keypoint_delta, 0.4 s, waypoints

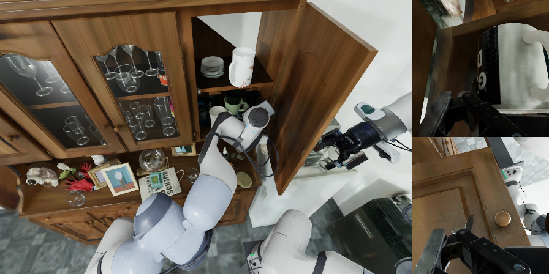R 367 519 347, -73 67 -14, -5 -26 -96, 88. L 205 653 686, 12 70 70, -98 -3 20, 79. Camera 1069, -2 75 66, 100 3 0

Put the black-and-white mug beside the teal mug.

R500500500500501504500499496 L505506505548504490467498505
